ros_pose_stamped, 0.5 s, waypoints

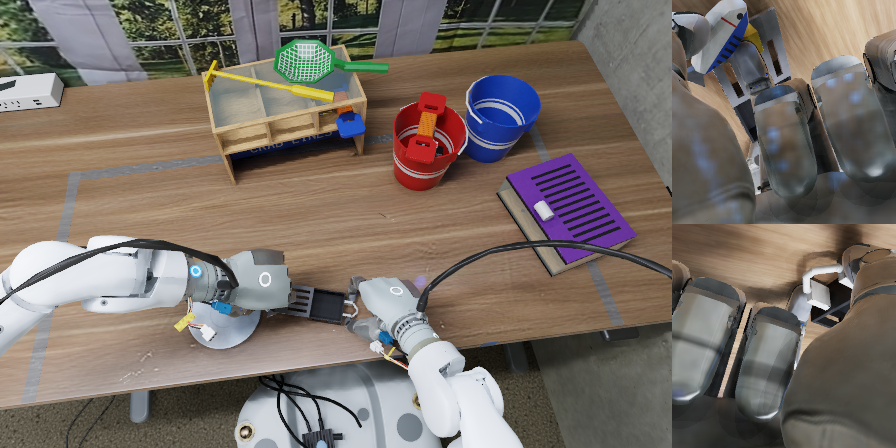R 375 -55 10, 9 29 -95, -95 30 0, 26, tips -56 -144 233, -53 -180 234, -23 -143 136, -2 -144 133, 17 -150 125. L 403 92 61, 36 16 -92, 31 -95 -4, 17, tips -75 149 217, -75 176 218, -45 148 126, -24 151 123, -4 157 116. Camera 158 3 772, 46 -6 -89, -15 -99 -1
right_pose: {position: {x: 0.3748, y: -0.0547, z: 0.0097}, orientation: {x: -0.584, y: 0.797, z: 0.093, w: 0.124}}
right_gripper: {position: 0.0256}
right_thumb: {thumb_x: -0.0560, thumb_y: -0.1442, thumb_z: 0.2328}
right_index: {index_x: -0.0535, index_y: -0.1802, index_z: 0.2344}
right_middle: {middle_x: -0.0232, middle_y: -0.1425, middle_z: 0.1363}
right_ring: {ring_x: -0.0022, ring_y: -0.1442, ring_z: 0.1330}
right_little: {little_x: 0.0175, little_y: -0.1502, little_z: 0.1252}
left_pose: {position: {x: 0.4028, y: 0.0924, z: 0.0606}, orientation: {x: -0.968, y: -0.150, z: -0.194, w: 0.052}}
left_gripper: {position: 0.0171}
left_thumb: {thumb_x: -0.0755, thumb_y: 0.1495, thumb_z: 0.2167}
left_index: {index_x: -0.0755, index_y: 0.1760, index_z: 0.2184}
left_middle: {middle_x: -0.0449, middle_y: 0.1480, middle_z: 0.1258}
left_ring: {ring_x: -0.0241, ring_y: 0.1506, ring_z: 0.1231}
left_little: {little_x: -0.0044, little_y: 0.1568, little_z: 0.1158}

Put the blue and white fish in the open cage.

right_pose: {position: {x: 0.3749, y: -0.0546, z: 0.0099}, orientation: {x: -0.584, y: 0.797, z: 0.093, w: 0.125}}
right_gripper: {position: 0.0000}
right_thumb: {thumb_x: -0.0561, thumb_y: -0.1441, thumb_z: 0.2329}
right_index: {index_x: -0.0535, index_y: -0.1803, index_z: 0.2344}
left_pose: {position: {x: 0.3980, y: 0.0282, z: 0.0562}, orientation: {x: -0.960, y: -0.203, z: -0.190, w: 0.044}}
left_gripper: {position: 0.0160}
